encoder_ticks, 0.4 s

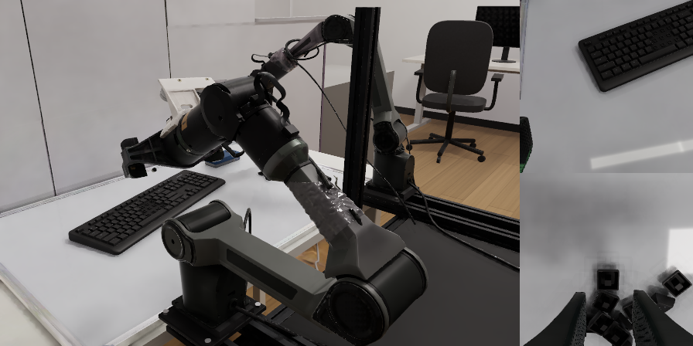R joints 12 111 -70 -1 50 12, 357 -237 66, 3 0 -100, 0 -100 0, 26. L joints -2 -3 -29 -4 67 8, 103 291 253, 83 -11 -55, -15 -99 -4, 100. Camera -427 667 480, 61 -70 -36, -75 -66 0
2180,3307,1252,2037,2617,2181,26,2022,2018,1721,2001,2806,2135,100

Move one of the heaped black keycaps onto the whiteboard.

2182,3359,1242,2034,2599,2196,26,2022,2018,1721,2001,2806,2135,100
